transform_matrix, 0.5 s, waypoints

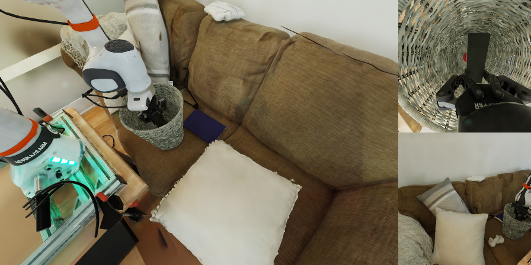R 344 -88 186, -4 4 -100, 99 -11 -5, 50. Camera 222 -531 719, 31 39 -87, 65 -75 -10
matrix: 0.109 0.993 -0.044 0.344 0.994 -0.107 0.036 -0.088 0.032 -0.048 -0.998 0.186; gripper: 0.050

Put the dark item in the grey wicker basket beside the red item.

matrix: 0.120 0.992 -0.033 0.350 0.992 -0.119 0.040 -0.092 0.035 -0.038 -0.999 0.098; gripper: 0.009
